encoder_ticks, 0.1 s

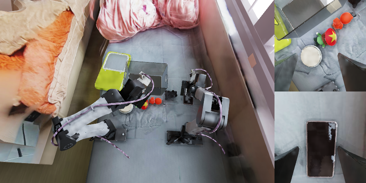R joints -12 84 35 -5 -4 -6, 310 -289 28, 59 -5 -81, -9 -100 0, 86. L joints -53 52 52 -47 -19 -7, 183 70 201, 65 -32 -69, -57 -81 -15, 87. Camera -195 39 940, 48 3 -88, 5 -100 -1
1911,3009,2449,1995,1999,1980,86,1441,2643,2637,1519,1832,1966,87

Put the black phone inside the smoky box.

1910,3010,2445,1998,2002,1979,87,1441,2643,2637,1519,1832,1966,87
